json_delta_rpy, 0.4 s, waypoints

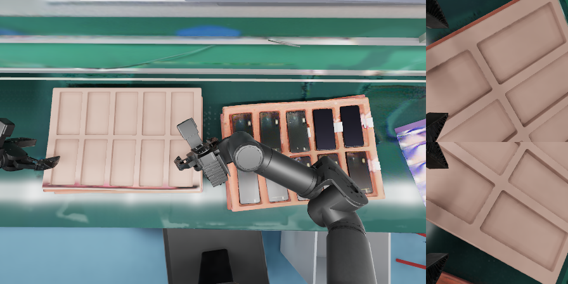R 397 21 113, 28 25 -93, 44 -89 -11, 108. L 441 517 114, 22 -31 -93, -60 -79 12, 108. Camera 301 -31 930, 14 -2 -99, -10 -100 0

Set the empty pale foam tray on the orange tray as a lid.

{"right": {"position": {"x": 2.6, "y": 6.3, "z": -7.5}, "rotation": {"roll": -0.5, "pitch": 0.6, "yaw": 0.0}}, "left": {"position": {"x": 1.1, "y": 6.5, "z": -9.2}, "rotation": {"roll": 0.1, "pitch": 0.1, "yaw": 0.1}}}
